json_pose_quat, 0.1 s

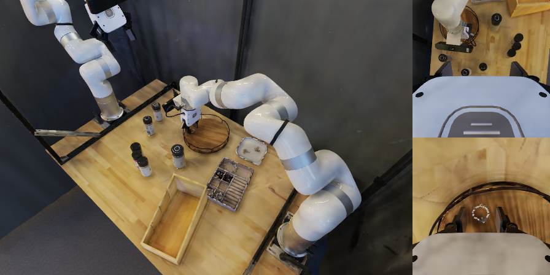R 175 103 42, -1 1 -100, 100 -5 -1, 44. L 39 278 488, 6 -41 -91, -100 -7 -3, 89. Camera -386 -436 895, 50 40 -77, 62 -79 0
{"right": {"position": [0.175, 0.103, 0.042], "rotation": [0.004, -0.726, -0.688, 0.001], "gripper": 0.044}, "left": {"position": [0.039, 0.278, 0.488], "rotation": [0.134, 0.711, -0.670, 0.166], "gripper": 0.089}}

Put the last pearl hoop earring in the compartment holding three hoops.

{"right": {"position": [0.174, 0.103, 0.039], "rotation": [0.005, -0.726, -0.688, 0.000], "gripper": 0.045}}
